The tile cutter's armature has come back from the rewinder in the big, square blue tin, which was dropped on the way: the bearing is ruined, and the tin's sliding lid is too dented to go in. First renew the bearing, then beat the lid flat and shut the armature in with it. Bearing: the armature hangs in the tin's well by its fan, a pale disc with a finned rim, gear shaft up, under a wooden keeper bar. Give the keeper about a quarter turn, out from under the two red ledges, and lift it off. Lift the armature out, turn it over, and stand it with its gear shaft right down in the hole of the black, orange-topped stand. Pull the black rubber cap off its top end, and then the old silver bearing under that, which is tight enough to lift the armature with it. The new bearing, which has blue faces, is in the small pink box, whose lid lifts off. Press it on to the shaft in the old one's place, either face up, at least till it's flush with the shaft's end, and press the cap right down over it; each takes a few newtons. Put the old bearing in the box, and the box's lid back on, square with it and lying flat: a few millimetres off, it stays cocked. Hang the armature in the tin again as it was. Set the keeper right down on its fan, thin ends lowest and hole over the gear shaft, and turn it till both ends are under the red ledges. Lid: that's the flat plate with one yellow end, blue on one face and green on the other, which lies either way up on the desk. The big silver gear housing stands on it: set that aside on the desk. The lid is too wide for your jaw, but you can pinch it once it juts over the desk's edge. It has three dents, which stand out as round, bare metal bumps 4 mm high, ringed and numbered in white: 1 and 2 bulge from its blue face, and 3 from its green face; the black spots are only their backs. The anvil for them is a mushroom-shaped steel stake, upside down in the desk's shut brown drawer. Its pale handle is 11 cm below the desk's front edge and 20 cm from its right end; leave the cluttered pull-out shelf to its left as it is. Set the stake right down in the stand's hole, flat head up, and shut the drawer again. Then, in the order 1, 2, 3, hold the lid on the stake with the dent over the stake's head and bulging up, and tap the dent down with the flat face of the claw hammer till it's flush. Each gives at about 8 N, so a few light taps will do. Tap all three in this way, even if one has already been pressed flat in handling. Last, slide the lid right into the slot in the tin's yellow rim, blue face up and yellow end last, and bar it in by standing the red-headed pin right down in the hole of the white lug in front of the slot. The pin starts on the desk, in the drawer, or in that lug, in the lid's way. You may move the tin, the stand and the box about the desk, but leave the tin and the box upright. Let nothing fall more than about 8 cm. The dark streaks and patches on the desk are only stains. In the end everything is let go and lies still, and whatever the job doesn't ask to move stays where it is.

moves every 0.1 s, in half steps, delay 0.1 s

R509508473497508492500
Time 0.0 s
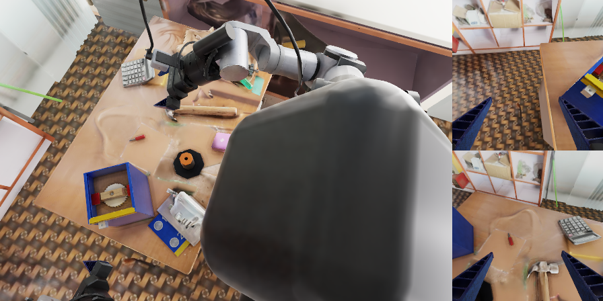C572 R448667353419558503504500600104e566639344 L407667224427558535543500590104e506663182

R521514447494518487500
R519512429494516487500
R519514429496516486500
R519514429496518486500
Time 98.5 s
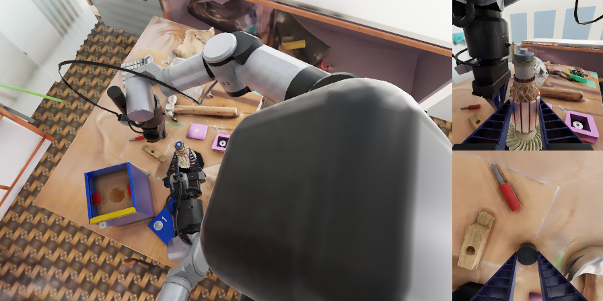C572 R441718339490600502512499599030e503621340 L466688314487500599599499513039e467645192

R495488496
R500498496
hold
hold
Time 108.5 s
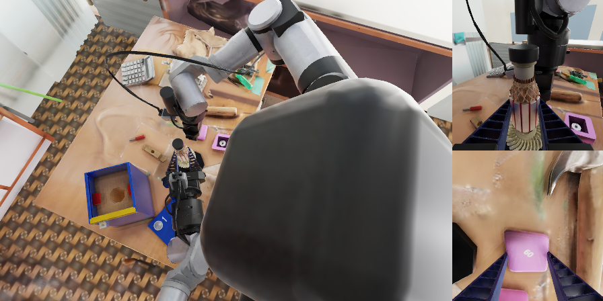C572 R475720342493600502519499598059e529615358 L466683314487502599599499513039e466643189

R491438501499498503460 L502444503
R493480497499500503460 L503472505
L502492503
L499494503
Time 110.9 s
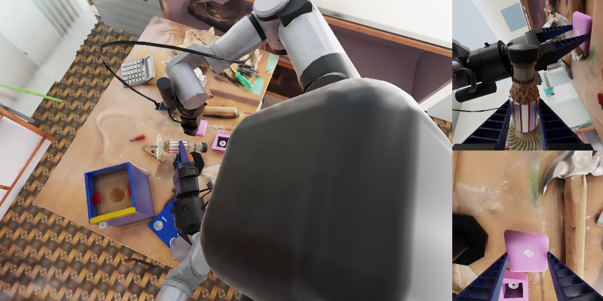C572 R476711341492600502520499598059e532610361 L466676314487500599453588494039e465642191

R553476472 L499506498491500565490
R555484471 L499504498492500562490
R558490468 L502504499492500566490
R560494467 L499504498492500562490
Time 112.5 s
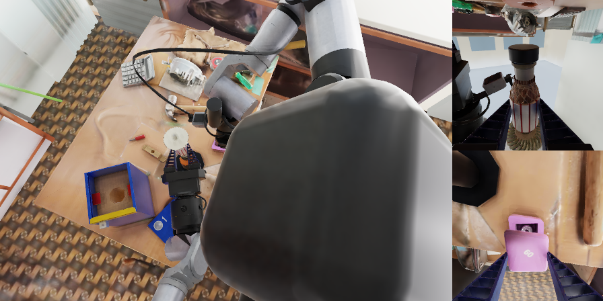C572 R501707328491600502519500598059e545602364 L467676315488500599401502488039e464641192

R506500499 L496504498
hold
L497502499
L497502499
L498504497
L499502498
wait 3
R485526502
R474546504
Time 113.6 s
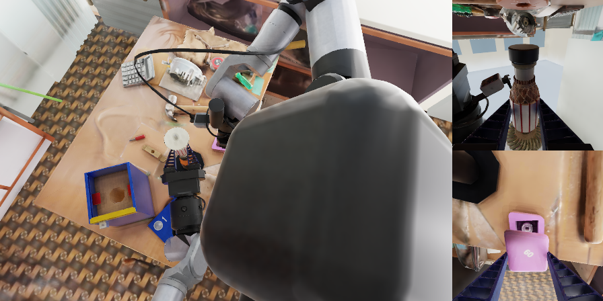C572 R501709328491600502519500598059e545603364 L466676314487500599401500487039e464641192

R479542504
R492528505
R497522502
R500512500500502500515
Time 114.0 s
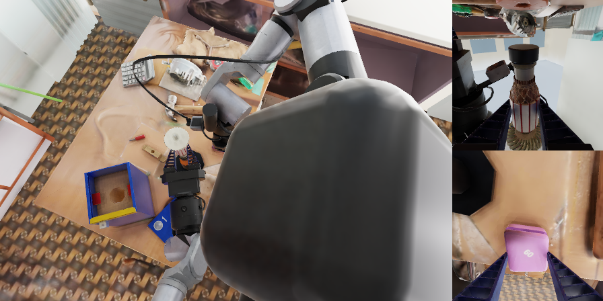C572 R498716329491600502519500598059e542609363 L466676314487500599401500487039e464641192

R500504500500500500515
R500502500500500500512
hold
hold
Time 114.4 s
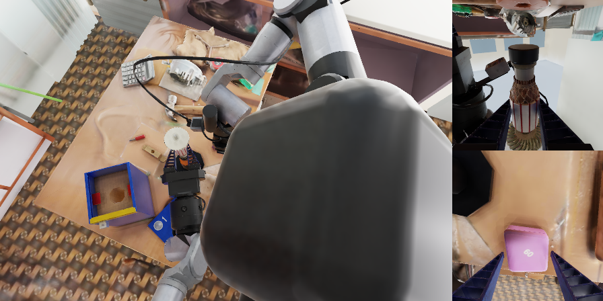C572 R498716329491600502519500598072e543608363 L466676314487500599401500487039e464641192

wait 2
R500468500
R500436500
R494454501
R494486499
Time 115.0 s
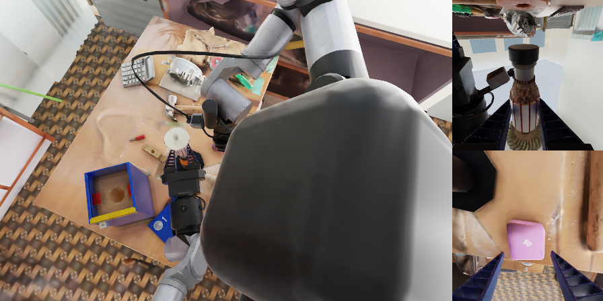C572 R498708329492600502520500598072e543605364 L466676314487500599401500487039e464641192

hold
hold
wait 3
R492452495500500500460
R486408492500500500460
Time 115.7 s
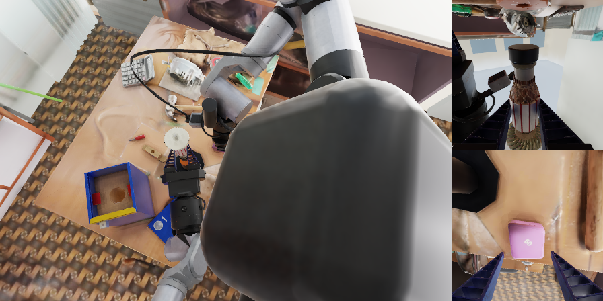C572 R498702328493600502520500598048e543600364 L466676314487500599401500487039e464641192

R471388492499498503473
R475390490501498502492
R474390493
R476388492
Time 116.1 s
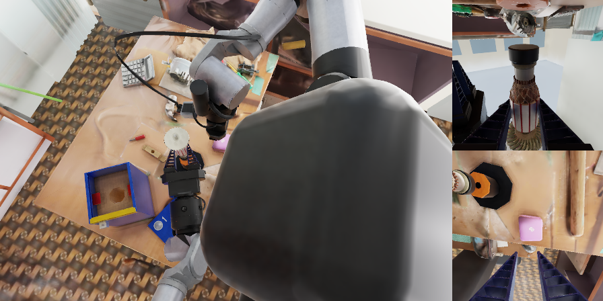C572 R495682326493600502520500598031e543590364 L466676314487500599401500487039e464641192

R476388492
R474388493
R467396488503508508500
R457402484504516510500e466494495
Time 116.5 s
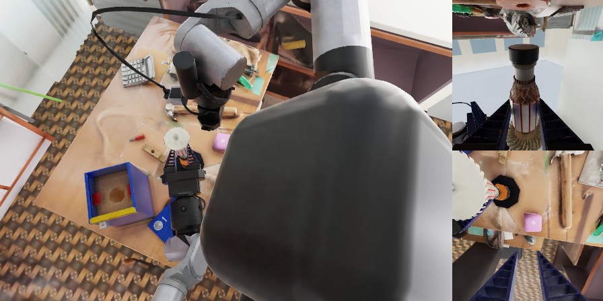C572 R490657324492600503524499597031e539583363 L466676314487500599401500487039e464641192

R453430478505524511500e449510494
R449454475507530515500
R455476476508532514500
R457488477508532514500
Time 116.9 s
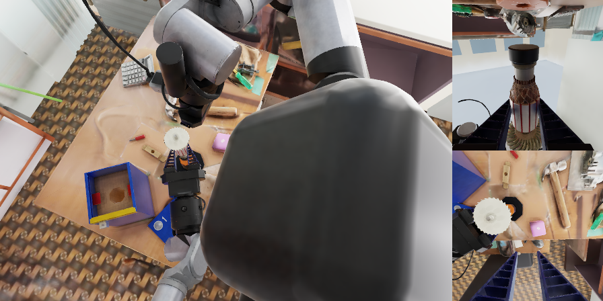C572 R481649320485598510544497590031e530584361 L466676314487500599401500487039e464641192

R462498477507530512500
R460504478507530512500e446488477
R478504488504518507500e474476485
R480502491504516507500
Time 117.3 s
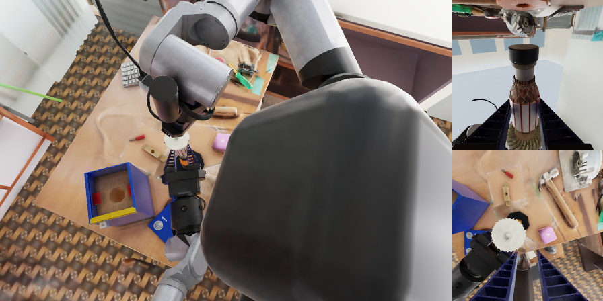C572 R475649315480596518561497579031e519584358 L466676314487500599401500487039e464641192

R476502489505522508500
R477502486504518507500
R487502494502510503500e485476488
R490502495502508503500e490468487
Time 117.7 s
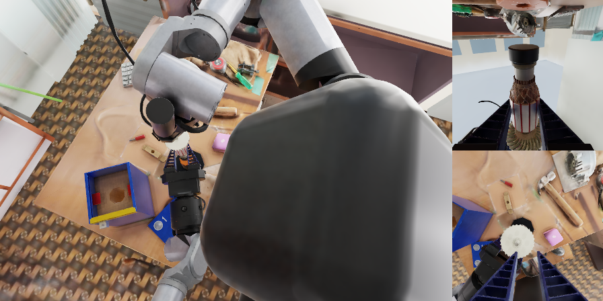C572 R471650313478595523570499571031e514583355 L466676314487500599401500487039e464641192

R489500497504512502500
R487502494504510502500
R487502494503510505500
R489500493502510503500e487478487
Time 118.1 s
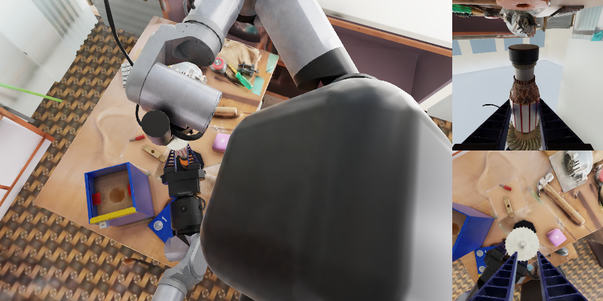C572 R468650312478593528577499564031e511579352 L466676314487500599401500487039e464641192

R489500493502510503500e488472484
R489500497502506503500
R496502500
R498500501
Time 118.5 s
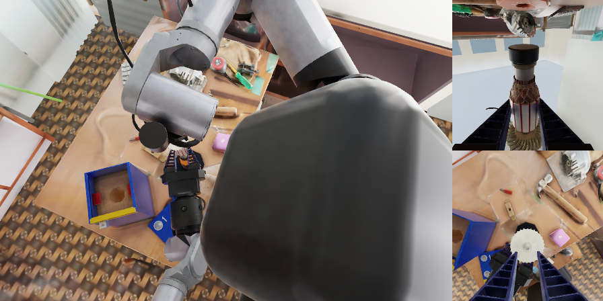C572 R467650311477593529579500561031e509577350 L466676314487500599401500487039e464641192

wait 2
R498516501
R498528504
R502528503
R503522501
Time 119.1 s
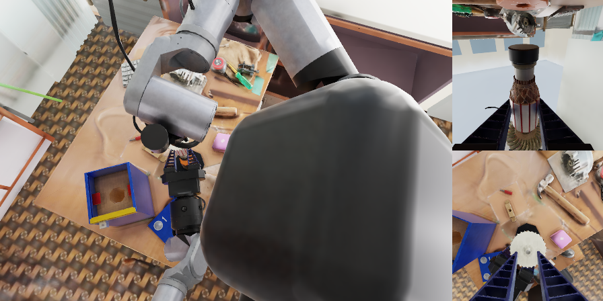C572 R466654312477593530579500561031e509578350 L466676314487500599401500487039e464641192

R502520499e498492497
R502518499e500488496
R501508502
R501508502
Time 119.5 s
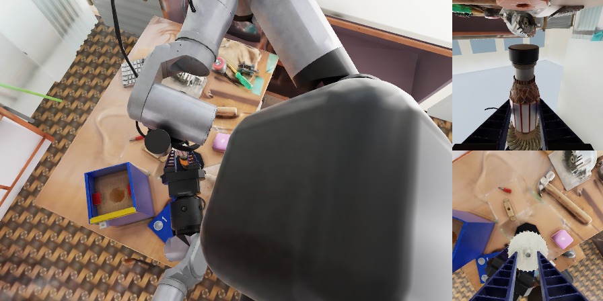C572 R466657312477593529579500561031e508578350 L466676314487500599401500487039e464641192

R500510500
R503514501
R503514501
R502508499
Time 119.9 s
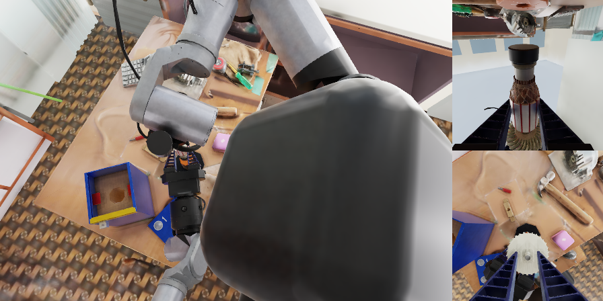C572 R466659312477593530579500561031e508578350 L466676314487500599401500487039e464641192

R502504499
R502502499500500500470
R502502499500500500470
R502502499500500500484
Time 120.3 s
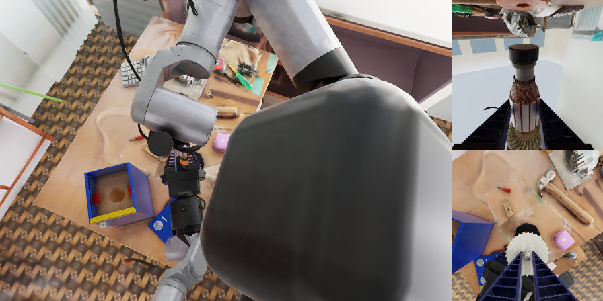C572 R466659312477593530579500561010e508579350 L466676314487500599401500487039e464641192

R502502499499500498491
R502502499499500498491
R500500500500500500491
hold
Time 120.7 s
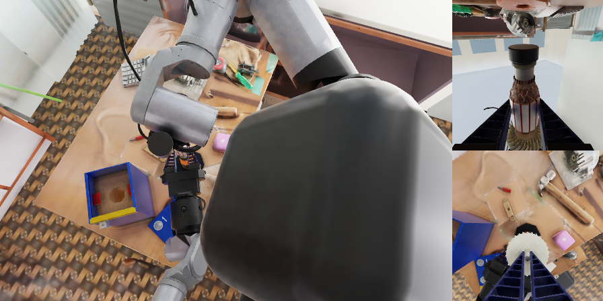C572 R466659312477593529579500561010e508579350 L466676314487500599401500487039e464641192

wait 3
L500500500500500500537
L500500500500500500537
L499502498500500500531
L499506498498500501511
L500506500
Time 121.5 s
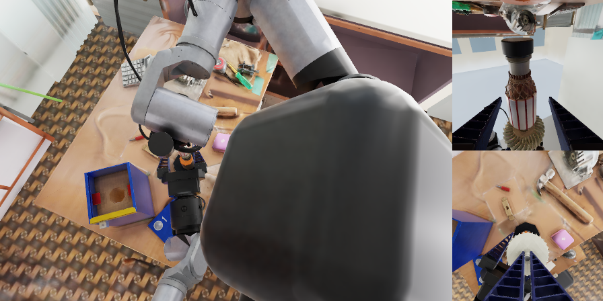C572 R467660312478593529579500561010e508579350 L466675314487499599401500487075e464641192

L500506500
L499504498
hold
L504502469
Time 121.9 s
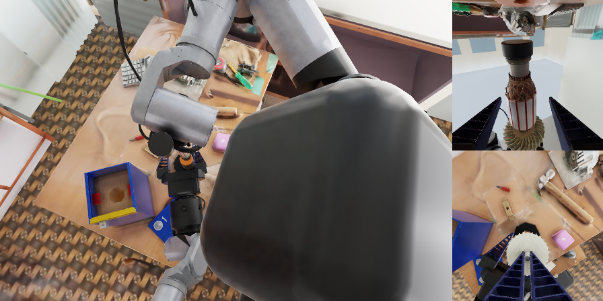C572 R467660312477593529579500561010e508579350 L466675313487499599401500487075e464640189

L508502441
L509504435
R486476490500492500492 L512500440
R471452480500482500492 L510498437
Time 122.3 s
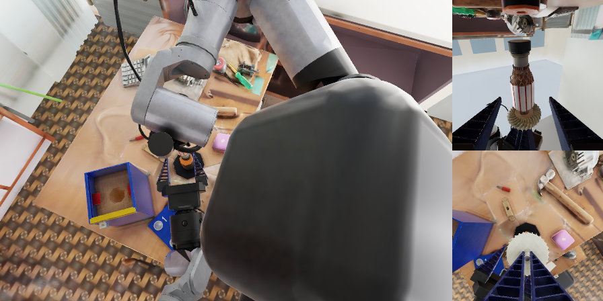C572 R466658311477593529577499563010e508578349 L467676302487500599401499487075e463639182

R461440475500480500492 L509500435
R464442476500480500492 L510500437
R462442474498478501492 L510500437e515494441
R464442476498480501492e496466482 L510500437e518494439
